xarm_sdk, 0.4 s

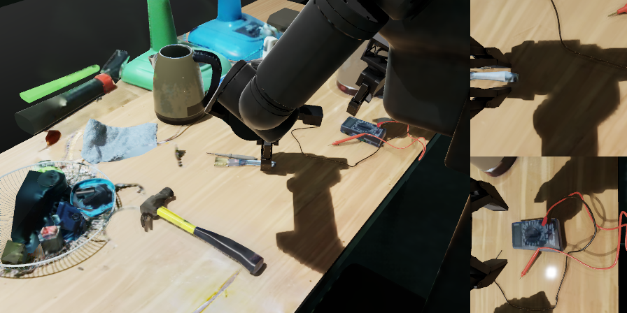R 219 -332 82, 26 0 -97, 0 100 0, 81. L 324 -46 13, 0 0 -100, -57 82 0, 32. Camera -204 769 766, 49 -63 -61, -79 -61 1
right.set_servo_cartesian([218.7, -331.9, 81.6, 179.9, 15.1, -179.8])
right.set_gripper_position(644)
left.set_servo_cartesian([323.8, -45.8, 13.4, -179.9, 0.1, -145.2])
left.set_gripper_position(257)

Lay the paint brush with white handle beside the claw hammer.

right.set_servo_cartesian([218.4, -331.9, 81.8, 180.0, 15.1, -179.8])
right.set_gripper_position(645)
left.set_servo_cartesian([324.1, -46.0, 13.5, -179.9, 0.2, -145.2])
left.set_gripper_position(0)
